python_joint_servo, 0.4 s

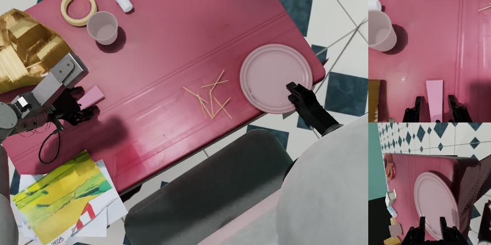R joints -46 10 -10 -90 100 -15 13, 208 -236 41, 82 -5 -57, -57 4 -82, 25. L joints -37 23 65 -37 -6 -8 -49, 436 134 15, 6 -58 -82, -99 -10 0, 46. Camera 118 89 1017, 16 -10 -98, -54 -84 0
right.servo_j([-0.808, 0.174, -0.170, -1.562, 1.746, -0.260, 0.228])
right.gripper.move(0.025)
left.servo_j([-0.644, 0.404, 1.127, -0.654, -0.104, -0.138, -0.854])
left.gripper.move(0.046)

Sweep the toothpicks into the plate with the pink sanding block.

right.servo_j([-0.839, 0.152, -0.172, -1.481, 1.752, -0.253, 0.394])
right.gripper.move(0.024)
left.servo_j([-0.641, 0.404, 1.128, -0.652, -0.103, -0.136, -0.853])
left.gripper.move(0.045)
